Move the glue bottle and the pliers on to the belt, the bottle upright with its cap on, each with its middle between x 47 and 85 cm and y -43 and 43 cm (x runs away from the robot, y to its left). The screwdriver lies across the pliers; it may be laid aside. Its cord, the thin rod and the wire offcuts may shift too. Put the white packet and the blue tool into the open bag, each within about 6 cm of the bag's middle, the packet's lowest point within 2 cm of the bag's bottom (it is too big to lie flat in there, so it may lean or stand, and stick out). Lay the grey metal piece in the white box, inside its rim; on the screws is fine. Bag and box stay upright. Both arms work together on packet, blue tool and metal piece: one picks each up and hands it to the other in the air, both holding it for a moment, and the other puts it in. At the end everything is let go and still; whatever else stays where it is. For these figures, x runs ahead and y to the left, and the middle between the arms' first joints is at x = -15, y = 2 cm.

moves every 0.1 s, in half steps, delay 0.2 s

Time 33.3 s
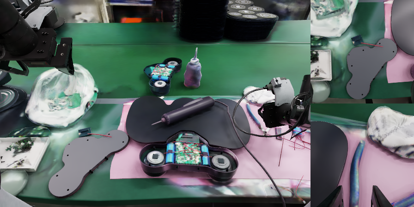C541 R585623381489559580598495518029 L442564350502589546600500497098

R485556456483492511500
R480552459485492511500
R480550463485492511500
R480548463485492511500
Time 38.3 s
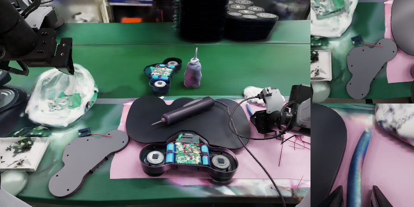C541 R583636386483562577598500522029 L442564350502589546600500497098

R498516491493500503500
R498516491493500503500
R498516491493500503471
R498516489494500501471
R503516488494502501490
R503516488492502500492
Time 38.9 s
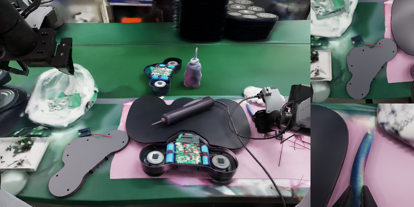C541 R583636387482562577597501522009 L442564350502589546600500497098

R503514488494502501492
R503516488494502501492
R503480488492502500492
R503446488492502498492
R499404504494502499492
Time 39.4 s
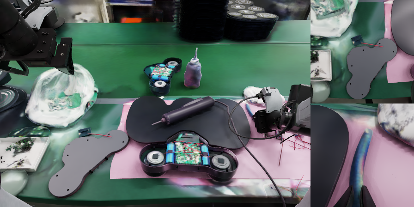C541 R582636387482562577597501522008 L442564350502589546600500497098

R492366519
R478348563507496497492
R480368561513496499492
R473378576513496499492
